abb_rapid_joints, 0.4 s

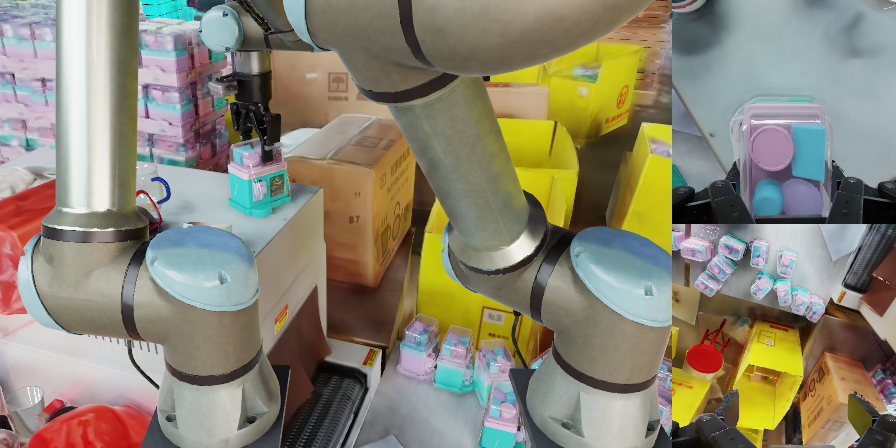R joints 45 -126 110 -96 -71 -40, 378 -293 957, 49 -1 -87, 1 100 -1, 87. L joints 80 -71 98 -118 -91 37, 600 261 648, 0 0 -100, 72 69 0, 64. Camera -564 69 1079, 89 2 -45, 3 -100 0
T_ROB_R: MoveAbsJ [45.2,-126.3,109.6,-95.9,-70.8,-39.6], vmax, fine, tool0;
T_ROB_R: g_MoveTo 87.5;
T_ROB_L: MoveAbsJ [80.4,-70.7,98.2,-117.8,-90.8,37.3], vmax, fine, tool0;
T_ROB_L: g_MoveTo 63.9;

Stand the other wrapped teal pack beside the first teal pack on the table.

T_ROB_L: MoveAbsJ [78.5,-75.1,92.5,-108.0,-90.8,35.3], vmax, fine, tool0;
T_ROB_L: g_MoveTo 23.3;
